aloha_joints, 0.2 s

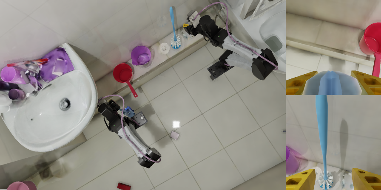R joints 14 52 28 -6 0 0, 304 -274 423, 84 21 -49, 25 -97 0, 44. L joints 12 23 19 -44 -1 -2, 178 391 341, 64 15 -75, 25 -97 1, 38. Camera -105 62 1665, 16 8 -98, -53 -83 -16
[0.207, 0.399, 0.324, -0.774, -0.019, -0.039, 0.40, 0.248, 0.905, 0.494, -0.104, 0.004, -0.006, 0.46]

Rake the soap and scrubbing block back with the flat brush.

[0.399, 0.408, 0.325, -0.728, -0.061, -0.047, 0.00, 0.248, 0.905, 0.494, -0.104, 0.004, -0.006, 0.47]
